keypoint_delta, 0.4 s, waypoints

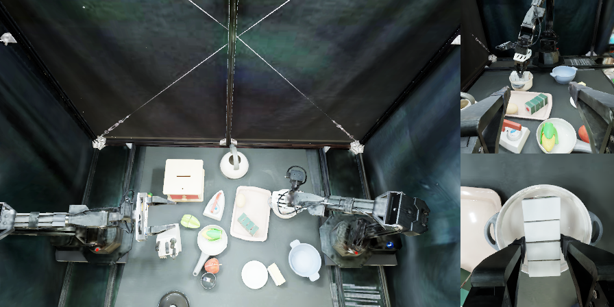R 253 1183 352, 2 97 26, 99 2 -16, 36. L -167 980 249, 100 -1 7, 7 1 -100, 68. Camera 1257, 2 90 43, 100 -2 0

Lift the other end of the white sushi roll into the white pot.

R502541499518501495494498499 L500500500500500500500500500
